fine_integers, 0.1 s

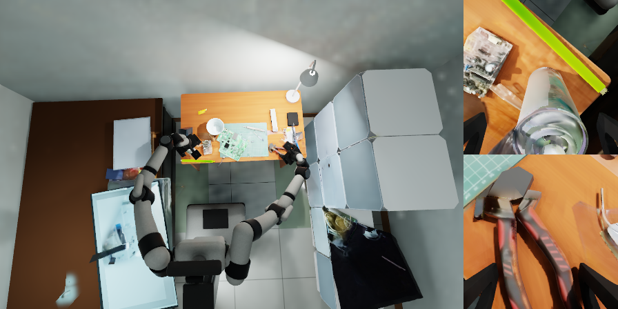R 501 -462 14, 44 46 -77, 71 -70 -1, 65. L 517 92 112, -13 -11 -99, -62 78 0, 89. Camera 212 -131 1465, 19 -1 -98, -4 -100 0
50138,-46168,1427,-25118,-10417,-9029,6513,51746,9192,11169,9808,-28133,898,8904

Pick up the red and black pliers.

50330,-46050,1327,-25164,-10516,-9113,2290,51760,9179,11191,9808,-28132,896,8998
